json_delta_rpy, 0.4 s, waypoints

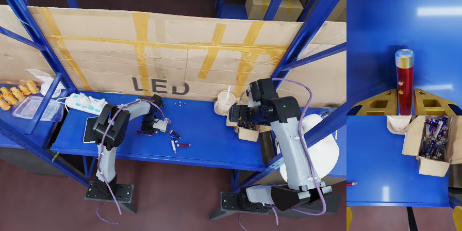R 273 -253 313, 44 1 -90, 0 -100 -1, 93. L 328 170 18, -5 3 -100, -100 1 5, 12. Camera -158 23 967, 53 2 -85, 7 -100 2

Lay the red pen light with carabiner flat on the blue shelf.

{"right": {"position": {"x": -0.1, "y": 0.0, "z": 0.1}}, "left": {"position": {"x": 10.1, "y": -1.3, "z": -4.0}, "rotation": {"roll": -1.5, "pitch": -2.9, "yaw": -0.7}, "grip": 0.00}}
